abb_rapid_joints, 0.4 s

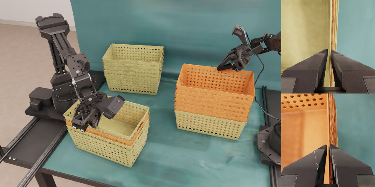R joints -55 -24 41 57 57 -78, 168 -181 246, -8 79 -61, 99 0 -13, 2. L joints -43 2 11 5 82 -37, -222 204 182, 11 0 -99, -99 13 -10, 2. Camera -789 -166 807, 75 26 -60, 30 -95 -4
T_ROB_R: MoveAbsJ [-55.4,-24.1,40.9,56.9,56.8,-77.6], vmax, fine, tool0;
T_ROB_R: g_MoveTo 1.6;
T_ROB_L: MoveAbsJ [-43.4,2.4,10.6,5.2,81.6,-37.3], vmax, fine, tool0;
T_ROB_L: g_MoveTo 1.6;

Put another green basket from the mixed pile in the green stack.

T_ROB_R: g_MoveTo 0.0;
T_ROB_L: MoveAbsJ [-43.3,0.8,-2.4,5.1,95.4,-35.9], vmax, fine, tool0;
T_ROB_L: g_MoveTo 0.0;
